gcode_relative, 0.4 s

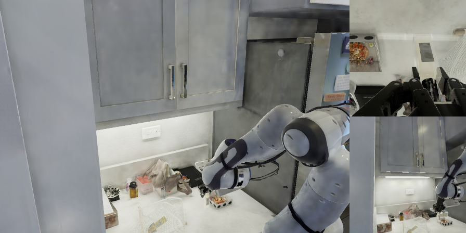R 474 -45 144, 46 -4 -89, 10 100 0, 30. Camera -325 714 851, 77 -56 -30, -59 -81 0

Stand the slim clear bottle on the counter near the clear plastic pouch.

G91 G1 X-30.9 Y-28.5 Z-46.3 A0.3 B0.1 C-3.9 S0.0
